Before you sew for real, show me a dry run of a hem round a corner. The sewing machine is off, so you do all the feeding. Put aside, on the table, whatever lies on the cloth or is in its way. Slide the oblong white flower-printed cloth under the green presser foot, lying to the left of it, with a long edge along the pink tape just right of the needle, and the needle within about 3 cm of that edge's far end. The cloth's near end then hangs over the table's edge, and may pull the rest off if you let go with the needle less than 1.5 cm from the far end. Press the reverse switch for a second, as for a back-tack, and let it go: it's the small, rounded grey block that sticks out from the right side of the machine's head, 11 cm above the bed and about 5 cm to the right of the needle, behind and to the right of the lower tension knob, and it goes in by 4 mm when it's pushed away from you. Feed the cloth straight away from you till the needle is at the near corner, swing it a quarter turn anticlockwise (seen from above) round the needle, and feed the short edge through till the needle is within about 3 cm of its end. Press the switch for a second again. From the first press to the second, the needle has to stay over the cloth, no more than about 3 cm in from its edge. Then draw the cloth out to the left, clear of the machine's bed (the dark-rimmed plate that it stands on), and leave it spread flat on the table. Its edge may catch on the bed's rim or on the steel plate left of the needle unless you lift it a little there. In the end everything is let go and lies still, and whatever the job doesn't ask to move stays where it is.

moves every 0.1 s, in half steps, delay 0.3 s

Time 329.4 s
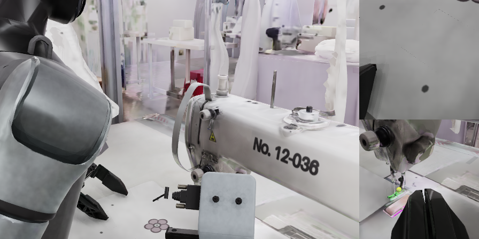C517 R514560346519505598598501481000e459559296 L472585392579557478473500404082e395551378

L483518490492498511500
L482518491492498511500
L482518491493498510500
L483518492493498510500
L485518494493498510500
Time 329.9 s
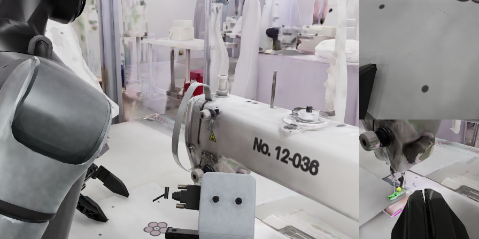C517 R514560346519505598598501481000e459559296 L472585391579557477472499404082e395552379

L485516494493498510500
L485516494493498510500
L486516495493498510500
L486518495493498510500
L485518494493498510500
L485516494494498508500
L486516495494498508500
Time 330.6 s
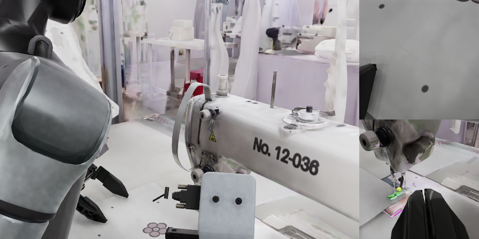C517 R514560346519505598598501481000e459559296 L472585390579557476472499404082e395551378

L486516495493498510500
L486516495493498510500
L486516495493498510500
L485516496493498510500
L485516496493498510500
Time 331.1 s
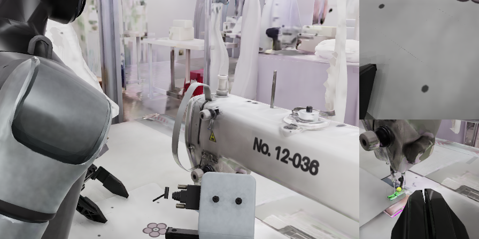C517 R514560346519505598598501481000e459559296 L472585390579557476472499404082e395551378

R499500512 L486516495494498508500
R498502523 L485516496494498508500
R493504547503502500500 L485516496494498508500
R494502538e495500506 L485516496493498510500e498496496
R492500551504502498500 L485516496493496510500
R494498535e500498497 L485516496493496510500e498496496
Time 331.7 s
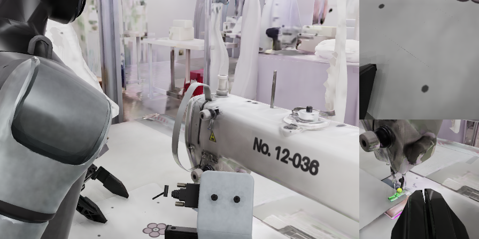C517 R514560348520505598598502479000e459560297 L472585390579556476471499404082e395551378

R493500547505502496500 L485516496493496510500
R495498531e503500500 L485516496493496510500e497496498
R492500544504500498500 L485516496493496510500
R496500529e506502499 L485518496494496511500e497496498
R503500530 L484518498494498511500
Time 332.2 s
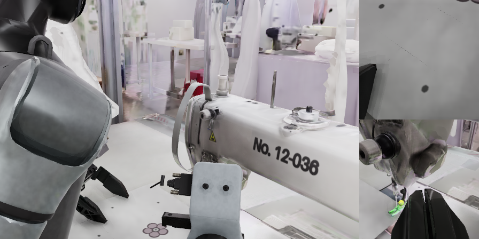C517 R513561357523502597597502477000e458560299 L472585390579556476471499404082e395552378

R511500526 L485518496494498511500
R518500526 L485516496493496510500
R519502524 L485516496494496508500
R516504519 L485516496493496510500
R512504514 L485516496493496510500
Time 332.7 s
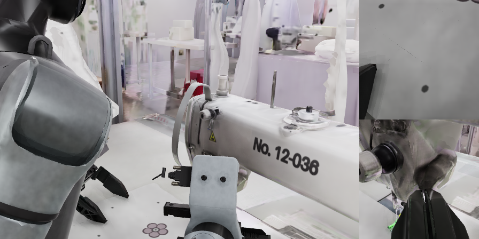C517 R515561362523501597597501477000e460562300 L472585390579557476471499404082e395551379

R507502510 L485516496493498510500
R506500512 L485518496493496510500
R504500511 L485516496493496510500
R504498511 L485516496494496508500
R504498511 L485516496494496508500
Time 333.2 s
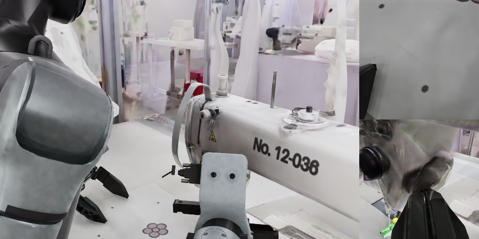C517 R517561363522502597597500478000e463563301 L472585390579557476471499404082e395551378

R504498511 L485516496494498508500
R504498511 L485516496493498510500
R504498511 L485516496493498510500
R504498511 L485516496494496511500
R504496511 L485516496494496511500
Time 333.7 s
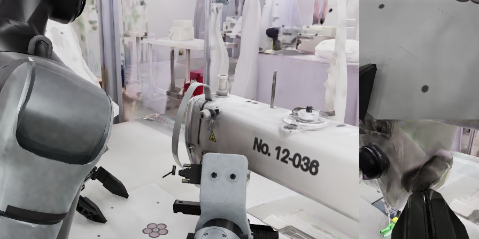C517 R517561363522502597597501477000e463563301 L472585390579556476471499404082e395551378

R504496511 L485516496494496511500
R504496511 L486518499494496508500
R504496511 L486518499494498508500
R504496511 L487516498494498508500
R504496511 L487516498494496511500
R492496501 L485516496494496511500
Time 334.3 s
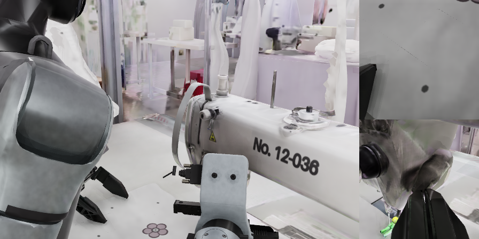C517 R517561363523502597597501477000e463563301 L472585390579556475471498404082e395551378

R482496491 L484516498494496511500
R478492456500498500500 L491518516498492509500
R482486427497496498500 L499520532504486508500
R496480412497494498500 L505520534502486507500
R504480414497494498500 L505520531501488508500
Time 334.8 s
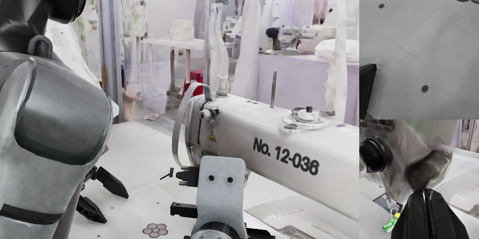C517 R514562361523504597597502477000e461561299 L472585390579557475471498404082e396552379

R508484446 L504520528500488510500
R506492472 L504520525499490512500
R503494492 L504520525497490510500
R502498497 L504520525498490509500
L504520525498490509500
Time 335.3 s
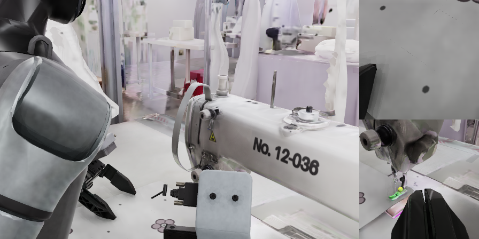C517 R514560347520506598598501480000e459557292 L476585394579556477473500404082e399555382

L504520525498490509500
L504520525497490510500
L504520525497490510500
L504520525497490510500
L505520524497490510500
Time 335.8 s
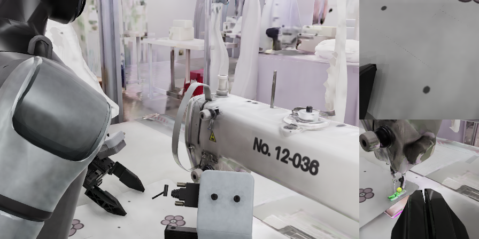C517 R514560346520506598598501480000e459557292 L479585397580556478473500404082e402558385

L505520524498490509500
L505520524498490509500e510500520
L505520524498490509500e510500520
L505520524497492510500
L505522524497490510500
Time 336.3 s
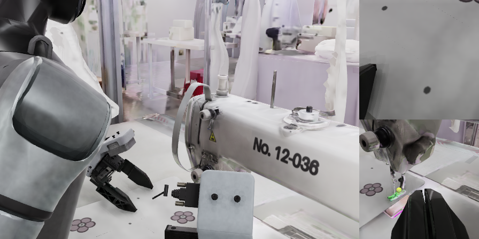C517 R514560346520506598598501480000e459557292 L483585400580556479474500403082e406560389

L505522524497492510500
L505522524497490510500
L504522525497490510500
L499522522497490510500
L497522520498492509500
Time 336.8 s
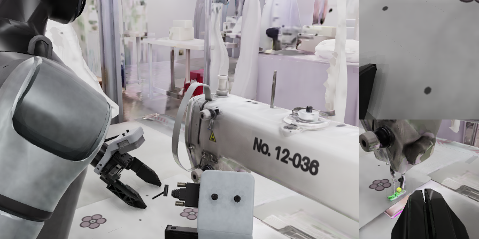C517 R514560346520506598598501480000e459557292 L488585402580556479475500403082e409561393

L494520515498492509500
L490520513497492510500
L488520513497492510500
L488520513498492509500
L487520510498492509500
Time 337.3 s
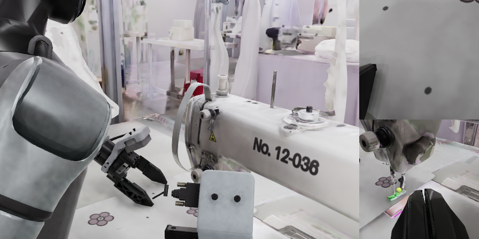C517 R514560346520506598598501480000e459557292 L490585404580556479475499403082e412561395

L486520512498492509500
L486520512500492510500
L486520512498492509500
L486520512498492509500
L486520512498492509500
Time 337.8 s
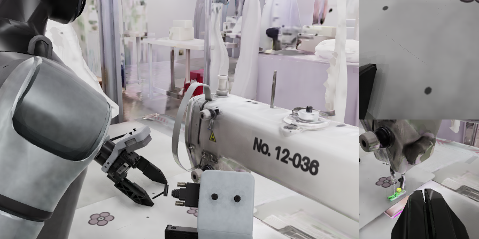C517 R514560346520506598598501480000e459557292 L490585404580556479475499403082e412561395

L486520512499492512500
L486520512499492512500
L486520512499492512500
L487520510498492509500
L487520510498492509500
L492520514498492509500
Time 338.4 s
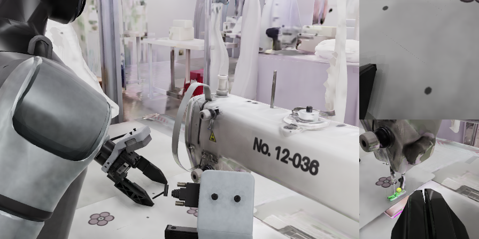C517 R514560346520506598598501480000e459557292 L490585404580556479475499403082e412561395

L497520518498494509500
L502520521498494509500
L503522522497494510500
L506522522497494510500
L506522522497494510500
L506522522497494510500
L505522524497494510500
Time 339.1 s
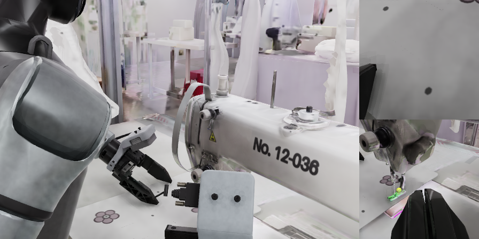C517 R514560346520506598598501480000e459557292 L493585406580556478474499403082e415562397

L505522524498494509500
L505522524498494509500
L507522525498494509500
L505522526499492512500
L504522525499492512500
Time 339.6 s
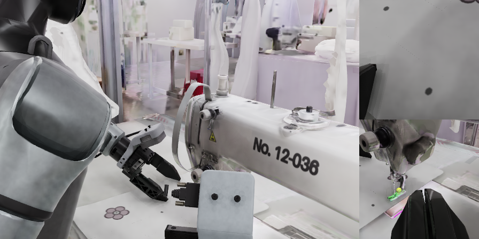C517 R514560346520506598598501480000e459557292 L497585409580556477473499404082e420562400

L504524525499492512500
L505524526498492509500
L505524526498490509500
L505524526498490509500
L505524526498490509500
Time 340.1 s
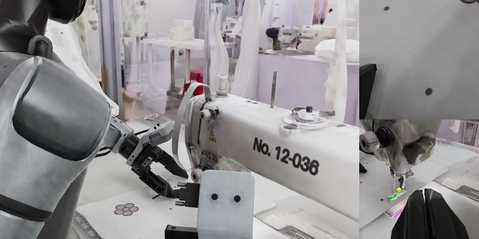C517 R514560346520506598598501480000e459557292 L501585412579556477472499404082e424562403

L505524526498492509500
L504524525499492512500
L505524524499492512500
L505524524497490510500
L503524522498490509500
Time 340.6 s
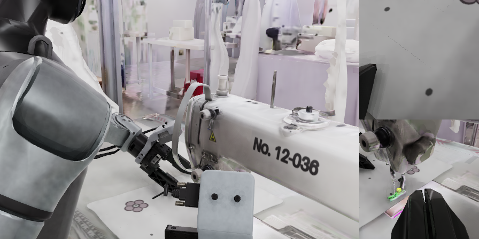C517 R514560346520506598598501480000e459557292 L505585415580556477473499404082e428562404

L502524521498490509500
L497524518498492509500
L491524516497492510500
L489524512499492512500
L489524512499492512500
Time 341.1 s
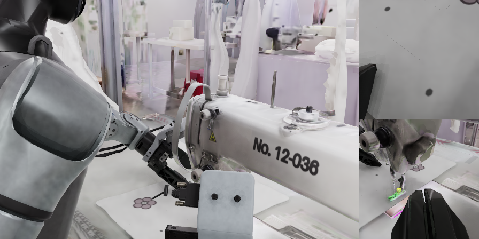C517 R514560346520506598598501480000e459557292 L508585417580556478474499404082e431561406

L489522512500492510500
L487522510498492509500
L487522510498492509500
L487522510498492509500
L489522512498492509500
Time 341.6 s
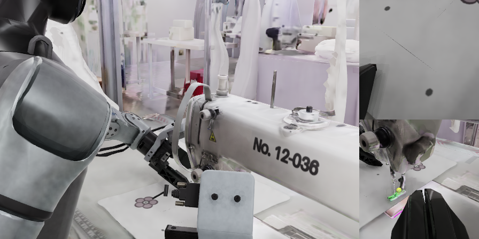C517 R514560346520506598598501480000e459557292 L508585417580556478474499404082e432561406

L489522512498492509500
L489522512498492509500
L487522510498492509500
L487522510498492509500
L487522510498492509500
L487522510498492509500
L491520516498490509500
L496520519498490509500
L501522526498488509500
L504522528500488510500
L504524528500490510500
L505524526498490509500
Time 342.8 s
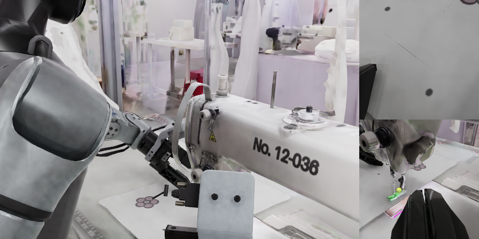C517 R514560346520506598598501480000e459557292 L509585418580556478474499403082e433561406

L505524526498490509500
L505524524498490509500
L505524524497490510500
L507524525498492509500
L508524526498492509500
